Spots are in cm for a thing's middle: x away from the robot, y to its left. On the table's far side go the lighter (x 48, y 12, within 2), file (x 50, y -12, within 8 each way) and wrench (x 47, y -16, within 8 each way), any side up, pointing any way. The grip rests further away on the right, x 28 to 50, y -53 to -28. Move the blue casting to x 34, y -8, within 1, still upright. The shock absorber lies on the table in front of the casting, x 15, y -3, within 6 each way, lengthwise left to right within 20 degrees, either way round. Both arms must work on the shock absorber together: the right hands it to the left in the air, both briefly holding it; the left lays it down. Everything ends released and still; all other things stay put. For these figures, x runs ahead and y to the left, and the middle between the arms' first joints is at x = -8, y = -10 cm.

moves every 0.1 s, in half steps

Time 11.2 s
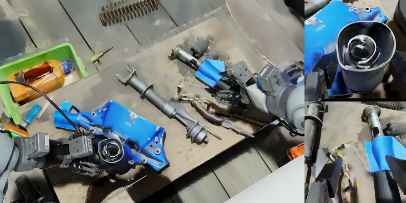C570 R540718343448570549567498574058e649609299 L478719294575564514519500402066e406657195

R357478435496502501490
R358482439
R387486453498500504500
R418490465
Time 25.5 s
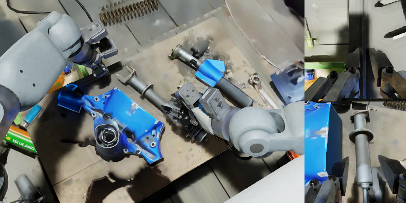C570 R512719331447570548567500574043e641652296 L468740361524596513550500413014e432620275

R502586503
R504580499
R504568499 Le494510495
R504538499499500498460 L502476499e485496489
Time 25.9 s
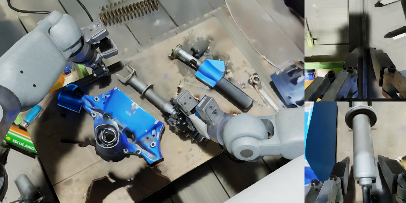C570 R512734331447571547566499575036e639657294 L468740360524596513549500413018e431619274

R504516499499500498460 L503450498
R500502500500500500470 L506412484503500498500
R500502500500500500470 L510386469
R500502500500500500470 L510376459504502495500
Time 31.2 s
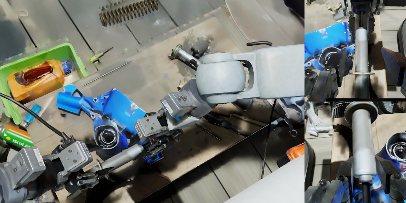C570 R488704290439572466451500587030e624642322 L478681284558574533550500413049e399604178

R497494500
R497496500
R497496500
R497496500
R497496500
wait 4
L509526506
L517554510500502500500
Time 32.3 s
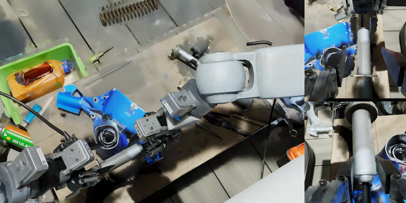C570 R487703290439572466451499587030e624642322 L479684285558574534550501413049e398604181

L527582507
L530596511
L525584504
L514566500e493524545
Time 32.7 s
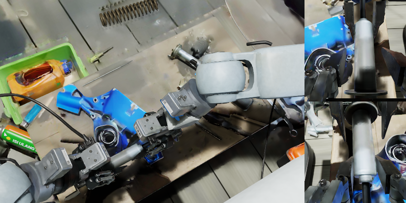C570 R487703290439571466451499587030e624642322 L484700287558574533549500413049e396603194

L506536501500502500460e497520520
L503512500499500498460
L502500503500500500461
L501500502500500500471
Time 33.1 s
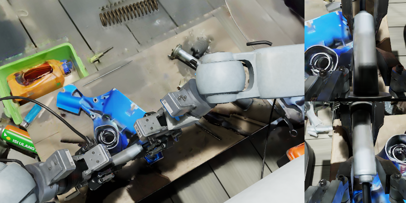C570 R487703290439571466451499587030e624642322 L485703287558575533549500413030e395605196

L501500502500500500471
L501500502500500500471
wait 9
R500500500498500501522
R500500500498500501522
R503502500499500498520
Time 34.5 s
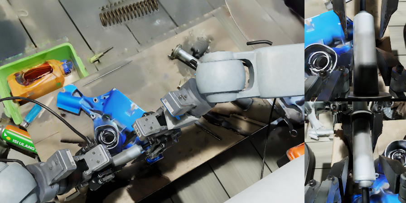C570 R486701289437570465450499587045e624642322 L485704287558575532549499413030e395606197

R509514506501502494507 L501494502
R507514507 L501494502
R507514507 L501494502
R507514507 L501494502
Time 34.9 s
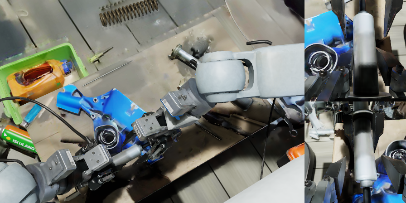C570 R486701289438570465450499587051e624642322 L484704287558575532549500413030e395606196

R507514507 L501494502
R506512505 L503496500
R505508504
R518484512
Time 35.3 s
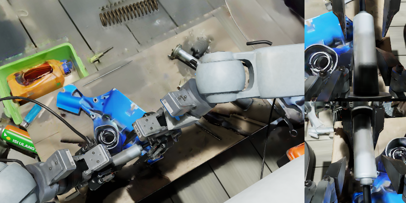C570 R487701289438571465451500587051e625640321 L485704287558575532549500413030e395605196

R534460520
R559444534507494500484
R578444540512486499484
R596482545521472495489 L514500482
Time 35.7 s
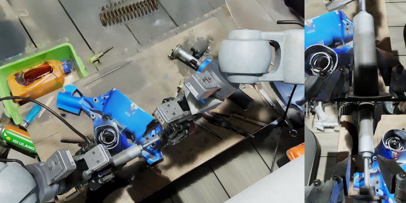C570 R501692295442573464443495582037e634630316 L485704287558575533549500413030e395606196

R606516542530462493500 L528500463
R611534541530458491500 L540514439
R612534540529458489500 L548528429
R612534543530460491500 L536558447
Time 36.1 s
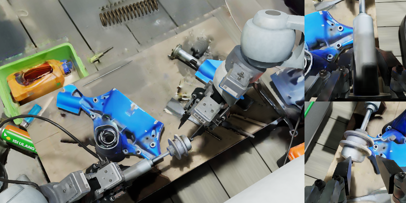C570 R523698302458584466420483557036e642622309 L492707278558574533549501413030e395609192

R612534540530458491500 L521582470e494538529
R614534536530458491500 L502596489e495544541
R612532536529458492500 L500598493
R614532532527458490500 L499586496
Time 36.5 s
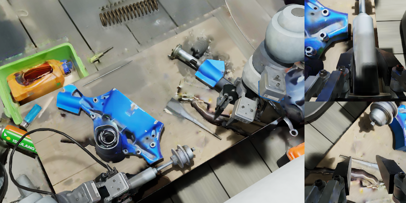C570 R546705311473593476405478523036e649614300 L493724276558574533549501413030e395616200

R613534530529458489500 L497580492
R614534529529456489500 L497560492
R613532527527456490500 L500544493
R615532526527458490500 L502522496
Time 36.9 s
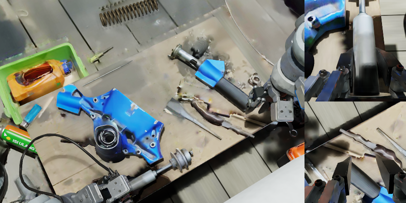C570 R569711319485598492402484486036e655605287 L493733276559574533549500413030e395620206

R613534525526458491500 L498512494e501510494
R611534521526458491500 L497510492e501508492
R611532521526460491500 L497508492
R587526512519470492500e492432461 L497508492
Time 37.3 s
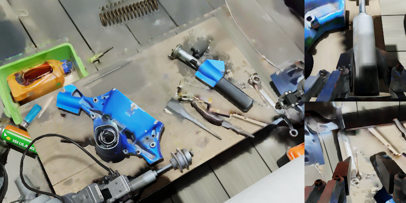C570 R591717325490599509411495455036e657595273 L494734276559574533549500413030e395621205

R566520507513478493500e485432489 L495508493
R538512502505488497500 L497508492
R519506499 L497508492
R505500504 L497508492
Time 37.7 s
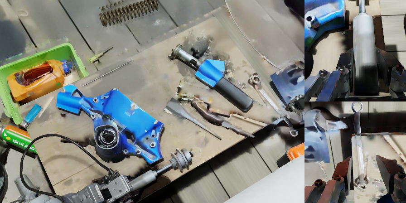C570 R597719325491599511415498448036e656588272 L494734276559574533549500413030e395621205

R505500504 L498508494
R505500504 L498508494
R504500502 L497508495
R504500502 L497508495
R504500502 L497508495
R504500502 L498506494
R504500502 L498506494
R504500502 L497506495
L499506496
L499506496
L499504496
L499504496
L499504496
L499504496
L499504496
L499504496
L499502496
hold
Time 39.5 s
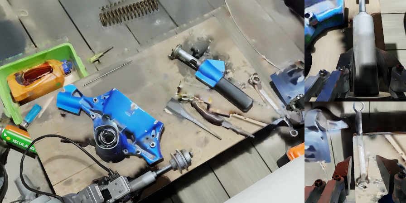C570 R597719326491599512415499448036e656588273 L493735276558575533549500413030e395621206

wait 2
R493520510496500498490 L500500500500498500515
R486542522494498495490 L500500500500498500515
R478558535491496494492 L500500500500500500513
R476564542488498494500e483570593
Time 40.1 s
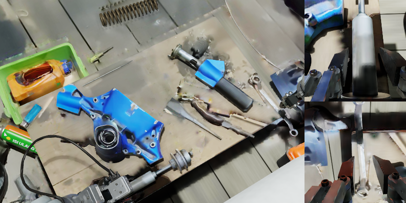C570 R595726329494600507415499447027e655596282 L493734275558574533549500413043e395621205

R485564530494498495500e481552573
R498564511
R505550497 L497474500
R504538495 L497446500
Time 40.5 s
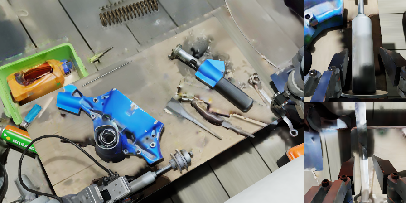C570 R593739333496600505416500446026e652605293 L493732275558575532549500413043e395620202

R500520497498502501474 L490412497
R499508496498502501474 L480392492
R503474498500500500484 L478406493e514476396
R502446496499500498488 L479426495e516490412
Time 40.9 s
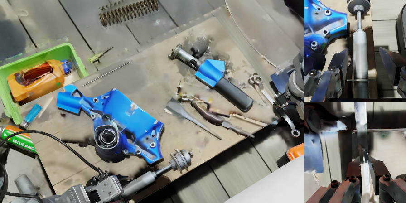C570 R594737332497600504415499447012e653604292 L489714272558575532549499413043e396614187

R496430501500500500488 L489462498
R489430505501498502488 L496486505
R492458503e497466490
R493486500
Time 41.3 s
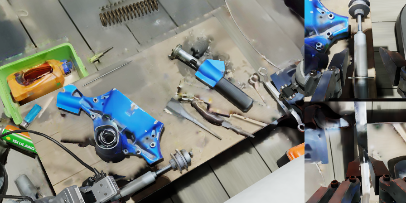C570 R593727334497600505415499447012e653597288 L488711272558574533549500413043e397613182

R497500495
hold
hold
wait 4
R478484503500512500490
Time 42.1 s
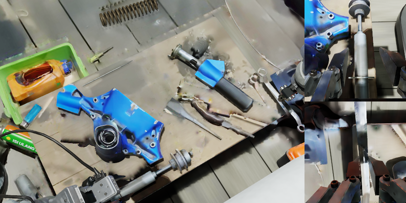C570 R593726333497600504414499449012e653598289 L488711272558575533549500413043e397613182

R460470509498524501490
R426450521500536503490
R409436528498548501490
R390432532500550503490
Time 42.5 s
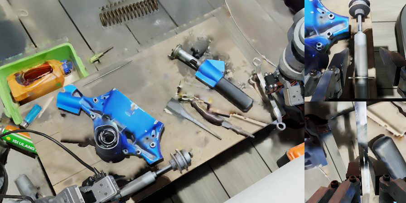C570 R579717335498600501403498477012e651607295 L488711273558575533549500413043e397613182

R385434538501550502490
R375448538500548503490
R365460542500548503490
R361478540498546504490
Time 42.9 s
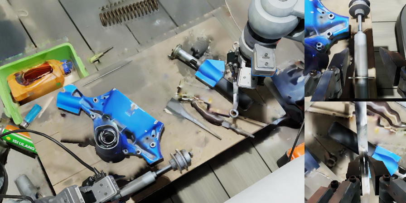C570 R553708342497600501401497514012e639627312 L488711273558575533549500413043e397613182

R363490542500540503490
R370498541499538498490
R369498540497540500490
R368498543499540498490
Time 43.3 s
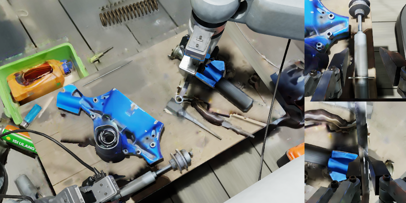C570 R525707349496600500409497542012e615629331 L488711273558575533549500413043e397613182

R369500540497540500490e373490563
R369500540497540500490
R371500543499540498490
R375522538497542500490
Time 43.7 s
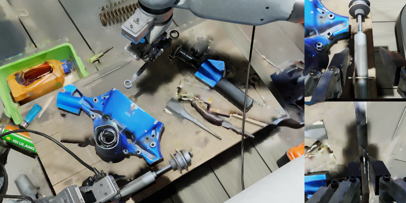C570 R497707356496600500425497566012e590629340 L488711273558575533549500413043e397613182

R382544535497544500490e380492517
R427590525497538500490e417506505
R473622524500532497490
R504626509498524497490
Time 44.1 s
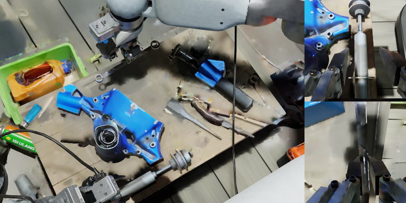C570 R483725361495600500444497583012e574633341 L488711273558575533549500413043e397613182

R505610497496516498490
R502572496497510500490e485522493
R502546499e489506498
R503520505
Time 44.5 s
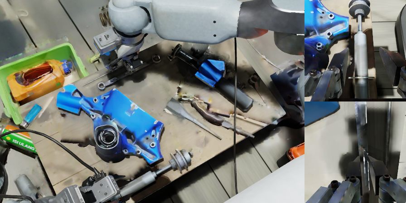C570 R484738361495600498449499586012e572639340 L488711273558575533549500413043e397613182

R501506502
hold
hold
R500502500499500498515
R500502500499500498515
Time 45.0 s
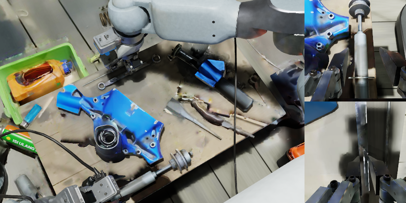C570 R484739361495600498450499586013e572639340 L488711273558575533549500413043e397613182

R502502499500500500513
hold
hold
hold
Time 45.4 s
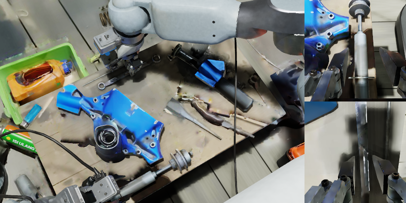C570 R484739361495600498450499586026e572639340 L488711273558575533549500413043e397613182

hold
R500472500
R500442500
R498404504
R502384506
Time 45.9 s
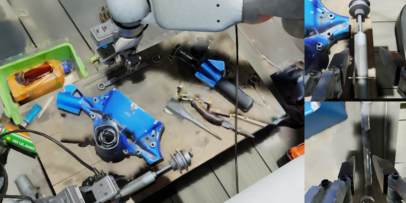C570 R483729358493600495450501587026e572628342 L488711273558575533549500413043e397613182

R513396522509498496500
R509418516506498498500
R506460505
R502486503
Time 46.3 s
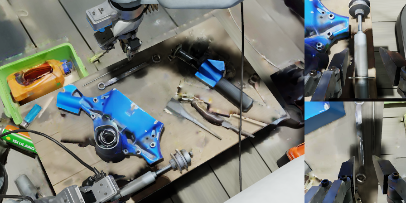C570 R484712361494600499449498586026e572609343 L488711273558575533549500413043e397613182

hold
hold
hold
hold
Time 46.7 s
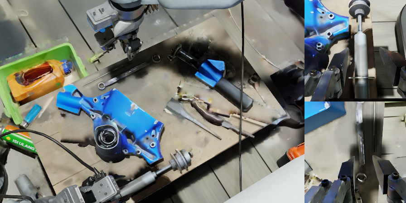C570 R484713361495600498449499586026e572609343 L488711273558575533549500413043e397613182

hold
hold
hold
hold
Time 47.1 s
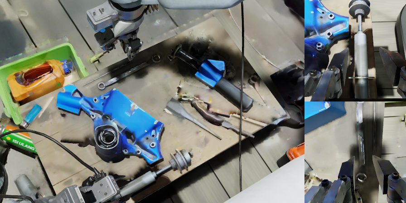C570 R484713361495600498449499586026e572609343 L488711273558575533549500413043e397613182

hold
hold
hold
hold
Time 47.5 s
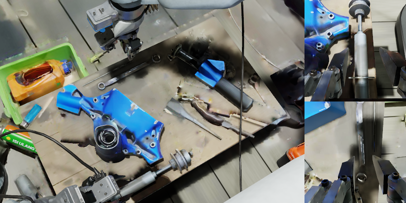C570 R484713361495600498449499586026e572609343 L488711273558575533549500413043e397613182

done
